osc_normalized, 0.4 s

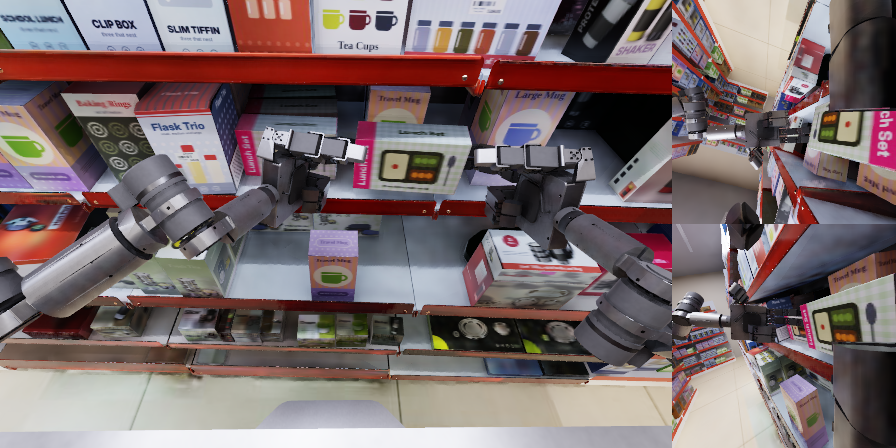R 486 -259 188, 9 100 2, -44 2 90, 162, tips -102 4 163, -215 -171 110, -196 -199 109, -51 -80 41, -35 -101 42. L 495 -44 188, -26 -96 5, 48 -17 -86, 168, tips -105 4 160, -207 188 104, -184 213 104, -47 84 39, -29 104 40. Base. Camera 35 -1 560, 66 -2 -75, -1 -100 1

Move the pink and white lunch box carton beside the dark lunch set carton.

[-0.002, 0.001, 0.054, 0.000, 0.000, 0.000, -1.00, 0.000, 0.000, 0.000, 0.000, 0.000, 0.000, 0.000, 0.000, 0.000, 0.000, 0.000, 0.000, 0.000, 0.000, 0.000, 0.001, 0.000, 0.049, -0.005, -0.002, 0.000, -1.00, 0.000, 0.000, 0.000, 0.000, 0.000, 0.000, -0.002, 0.001, -0.006, 0.000, 0.000, 0.000, 0.000, 0.000, 0.000, 0.000, 0.000, 0.000]
